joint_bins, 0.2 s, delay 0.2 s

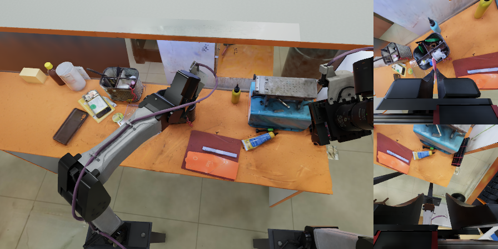R joints 3 83 106 -89 -3 -11, 256 -294 302, 40 7 -91, 25 -97 4, 62. L joints -35 103 91 -38 -22 6, 414 108 191, 70 -4 -71, -40 -85 -35, 6. Camera -2 4 854, 45 10 -89, 6 -99 -8

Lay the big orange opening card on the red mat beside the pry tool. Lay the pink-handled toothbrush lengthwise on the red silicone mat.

113 136 137 128 126 128 178 121 141 147 113 136 135 0
